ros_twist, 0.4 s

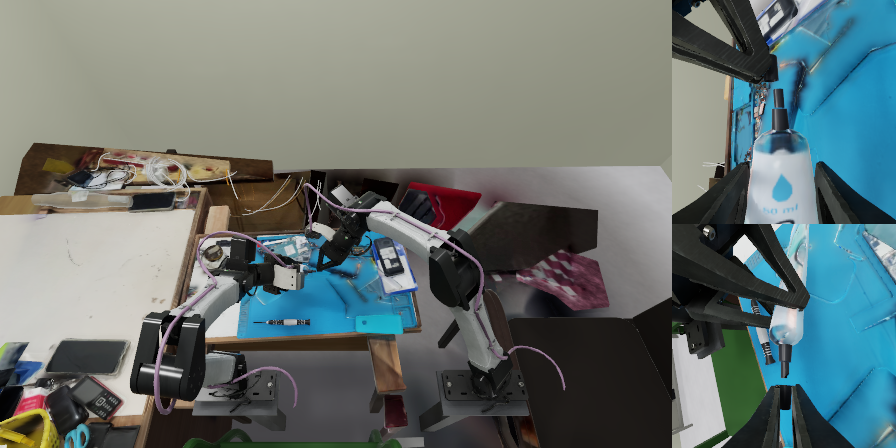R 278 96 142, -31 59 -75, 79 -29 -55, 7. L 277 163 115, 39 -71 -59, -81 5 -59, 39. Camera -178 40 989, 57 2 -82, 0 -100 -2

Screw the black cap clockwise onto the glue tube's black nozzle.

right_twist: {linear: {x: 0.002, y: -0.001, z: 0.000}, angular: {x: -0.01, y: -0.01, z: -0.02}}
right_gripper: {position: 0.001}
left_twist: {linear: {x: -0.004, y: -0.020, z: 0.006}, angular: {x: 0.00, y: 0.00, z: 0.00}}
left_gripper: {position: 0.000}
